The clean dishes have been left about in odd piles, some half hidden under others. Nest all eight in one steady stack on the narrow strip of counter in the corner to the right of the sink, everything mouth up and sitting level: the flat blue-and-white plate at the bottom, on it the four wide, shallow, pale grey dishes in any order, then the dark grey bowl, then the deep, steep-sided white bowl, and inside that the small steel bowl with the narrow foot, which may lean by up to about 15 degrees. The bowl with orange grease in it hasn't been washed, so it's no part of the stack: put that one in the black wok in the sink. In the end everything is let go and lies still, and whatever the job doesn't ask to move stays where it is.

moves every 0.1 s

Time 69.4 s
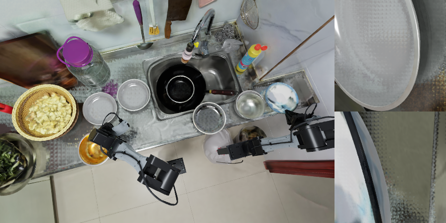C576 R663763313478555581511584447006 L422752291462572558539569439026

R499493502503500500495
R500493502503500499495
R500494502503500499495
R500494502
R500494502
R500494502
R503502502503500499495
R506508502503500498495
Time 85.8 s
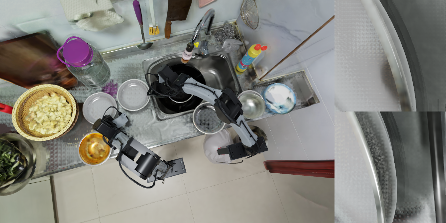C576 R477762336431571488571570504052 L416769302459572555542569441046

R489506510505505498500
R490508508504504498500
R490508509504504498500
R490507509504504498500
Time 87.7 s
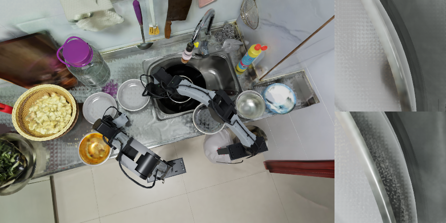C576 R470767336430571490571570504052 L416769302459572555542569441046

R499503508504504497500
R499503507503504497500
R499502505502503498500
R500501503
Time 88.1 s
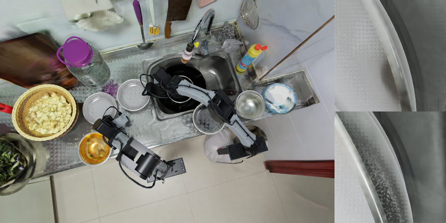C576 R470768337431572492572569504052 L416769302459572555542569441046

R500500503
R500500502
R500500502
R500500502
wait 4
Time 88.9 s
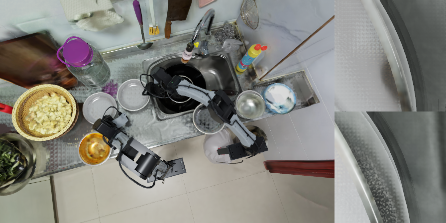C576 R470768338432573494573569504052 L416769302459572555542569441046

hold
hold
hold
hold
R500501500500500500460 L500500499500500500460
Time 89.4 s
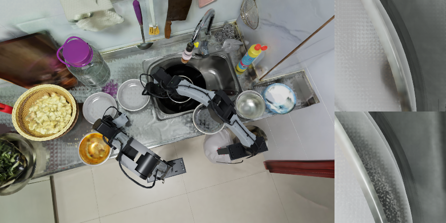C576 R470768338432573494573568504041 L416769302459572555542569441034

R501502500500500500460 L501501498500500500460
R502502501500500500470 L501502498500500500478
R502502500500499501488 L502503497
R503502500500499500490 L504506495
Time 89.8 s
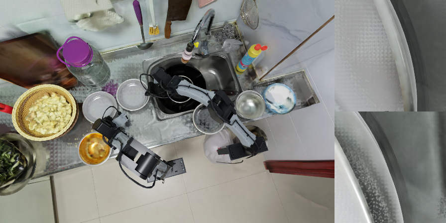C576 R470768338432573494573568504011 L416768303458571556541570442003

R503502499500499500490 L504506495
R503503499500500500490 L505506495
R504503499 L504506495
R504488499 L504506495
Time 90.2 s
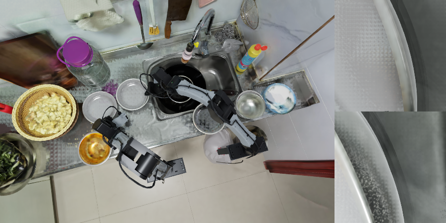C576 R469768339431572495572569504011 L416768303458571556541570442003

R505474498 L505506495
R505472498 L505506495
R514467498 L505506495
R524462498501501502491 L505506495
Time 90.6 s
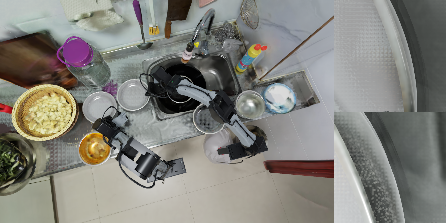C576 R472766337434575493575566503010 L416768303458571556541570442003

R536463496501502502491 L505506495
R540465497502502504491 L504506495
R543466501503502506491 L504506495
R546465504504503506491 L505506496
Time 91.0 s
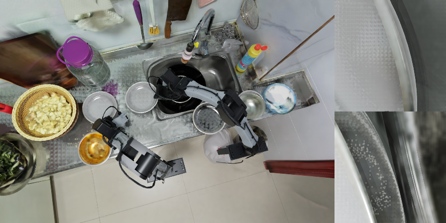C576 R485764333436577493577564499010 L416768303458571556541570442003

R534465504504501506491 L505506496
R532464502504500507491 L505506496
R534465499505500508491 L505506496
R537468498504500507491 L505506496
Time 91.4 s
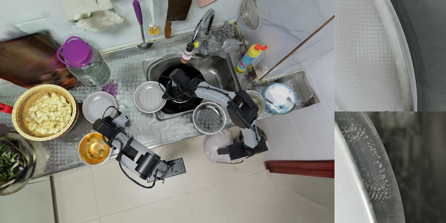C576 R496762332437577496577563497010 L416768303458571556541571442003

R538467499504500507491 L505505496
R539467498504500508491 L505505496
R542468496503500508491 L504505497
R529471497503499508491 L504505497
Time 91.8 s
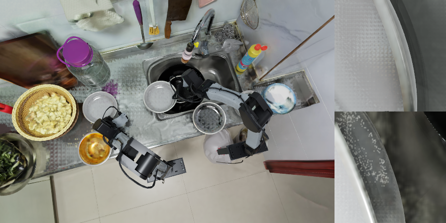C576 R510759331437577499577563494010 L416769303458571557541571442003

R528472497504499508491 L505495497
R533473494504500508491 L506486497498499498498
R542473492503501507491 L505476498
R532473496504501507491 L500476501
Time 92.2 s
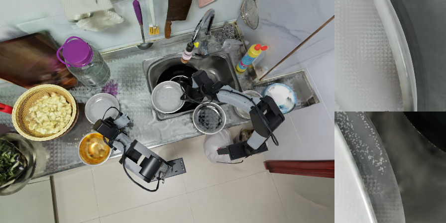C576 R521757329436577501577564492010 L419767300461575554544566440003

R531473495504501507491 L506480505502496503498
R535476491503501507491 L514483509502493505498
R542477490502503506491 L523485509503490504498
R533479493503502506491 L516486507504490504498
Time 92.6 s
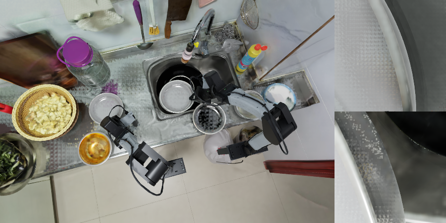C576 R532754328436577506576564488010 L427766302459575552545566440003

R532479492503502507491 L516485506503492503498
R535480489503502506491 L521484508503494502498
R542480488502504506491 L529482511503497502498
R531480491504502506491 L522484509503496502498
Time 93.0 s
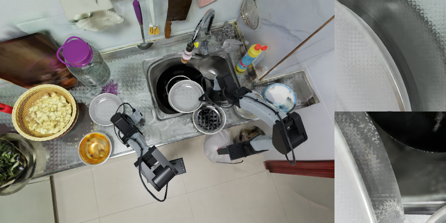C576 R543751326436577509575564483010 L436764304458574552545567441000

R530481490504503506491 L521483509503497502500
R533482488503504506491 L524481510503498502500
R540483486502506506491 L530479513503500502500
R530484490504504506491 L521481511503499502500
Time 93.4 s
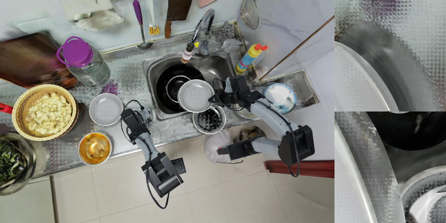C576 R557748323437576516572565476010 L448761308460575553542567439000

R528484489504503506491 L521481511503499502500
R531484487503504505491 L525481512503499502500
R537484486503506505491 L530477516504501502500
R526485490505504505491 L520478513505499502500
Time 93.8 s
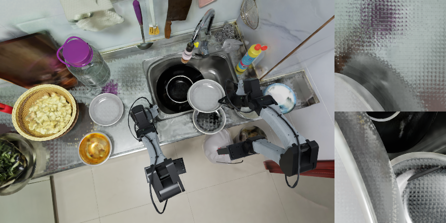C576 R568744321440576522570564468010 L459759310463576554539565435000

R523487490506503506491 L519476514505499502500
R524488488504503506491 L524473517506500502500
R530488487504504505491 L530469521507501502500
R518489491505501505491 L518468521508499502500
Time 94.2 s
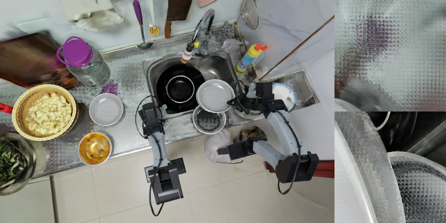C576 R579742318442577527566564461010 L469758312467577554535563431000

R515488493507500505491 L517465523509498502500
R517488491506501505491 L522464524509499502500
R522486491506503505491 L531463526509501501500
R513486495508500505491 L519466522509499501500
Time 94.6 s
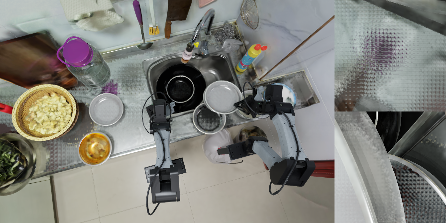C576 R587742315444577530563563456010 L479754315469577556531564429000

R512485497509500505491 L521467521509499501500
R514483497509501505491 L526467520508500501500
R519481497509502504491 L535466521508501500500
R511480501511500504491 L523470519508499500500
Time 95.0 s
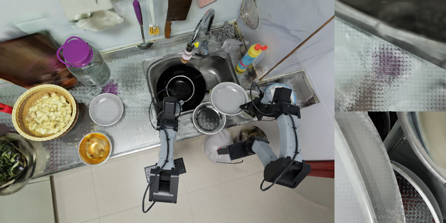C576 R594741312445577532560563451010 L490750318472576559526565429000

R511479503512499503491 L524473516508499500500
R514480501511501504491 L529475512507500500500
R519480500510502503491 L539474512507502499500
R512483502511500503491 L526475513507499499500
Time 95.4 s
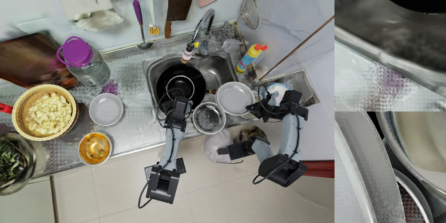C576 R600738311447577535557564448010 L500748318475576560522565427000

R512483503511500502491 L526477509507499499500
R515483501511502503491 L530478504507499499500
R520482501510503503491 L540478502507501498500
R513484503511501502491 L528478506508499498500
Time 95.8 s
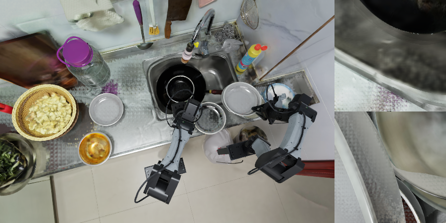C576 R607737309448576538553564445010 L511747316478576561517565426000

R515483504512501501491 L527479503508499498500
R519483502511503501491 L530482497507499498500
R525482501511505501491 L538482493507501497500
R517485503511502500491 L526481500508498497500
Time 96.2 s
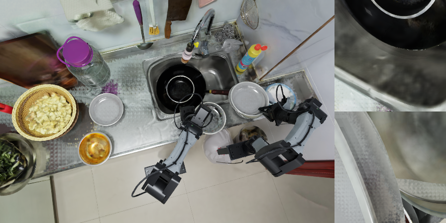C576 R613735308450576542550565442010 L520747311481576562512564425000

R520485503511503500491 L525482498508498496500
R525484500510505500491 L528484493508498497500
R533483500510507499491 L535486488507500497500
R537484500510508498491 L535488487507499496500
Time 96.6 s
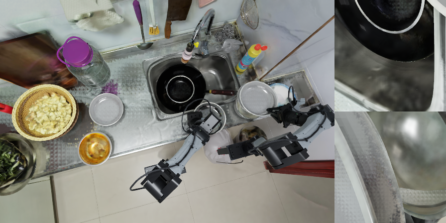C576 R624732306453574547544566440010 L530748304483576563507565424000

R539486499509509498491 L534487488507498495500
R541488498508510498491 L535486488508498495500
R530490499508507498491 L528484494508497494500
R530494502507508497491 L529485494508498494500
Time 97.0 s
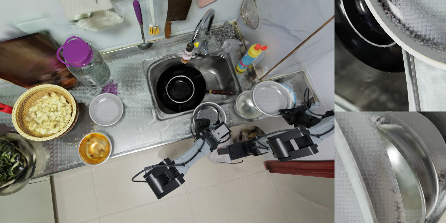C576 R636731304458574553538567436010 L538750297485576564504565424000

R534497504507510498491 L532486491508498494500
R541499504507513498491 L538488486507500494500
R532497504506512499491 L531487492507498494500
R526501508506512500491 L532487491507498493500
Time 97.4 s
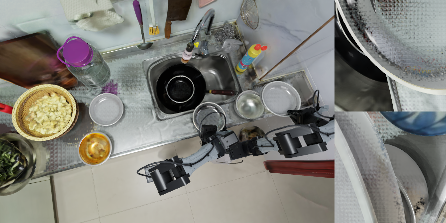C576 R648733304465575557534566433010 L547751290488575565501566424000

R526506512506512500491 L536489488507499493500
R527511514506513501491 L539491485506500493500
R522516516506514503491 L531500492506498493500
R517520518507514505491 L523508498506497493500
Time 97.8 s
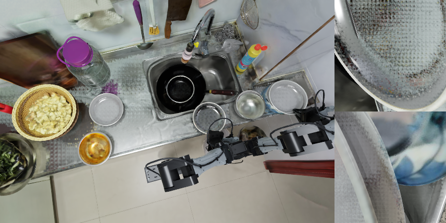C576 R659740308477576560531564430010 L555754284491575566499566425000

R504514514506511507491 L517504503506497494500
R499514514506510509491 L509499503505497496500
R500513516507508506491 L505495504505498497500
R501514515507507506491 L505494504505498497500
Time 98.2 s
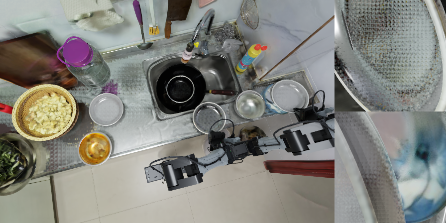C576 R664746310482576562525565428010 L557756284492574567501567426000

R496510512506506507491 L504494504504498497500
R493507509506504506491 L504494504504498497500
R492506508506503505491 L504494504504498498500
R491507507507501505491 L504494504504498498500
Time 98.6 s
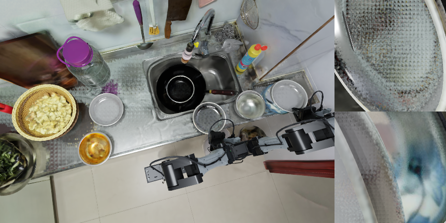C576 R665752312483576563519565426010 L557756284492574567501567426000

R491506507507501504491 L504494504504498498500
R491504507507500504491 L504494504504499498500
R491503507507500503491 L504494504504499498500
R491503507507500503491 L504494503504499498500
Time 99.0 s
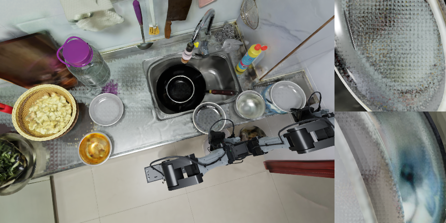C576 R666755312484576563518565426010 L557756284491573567502568426000

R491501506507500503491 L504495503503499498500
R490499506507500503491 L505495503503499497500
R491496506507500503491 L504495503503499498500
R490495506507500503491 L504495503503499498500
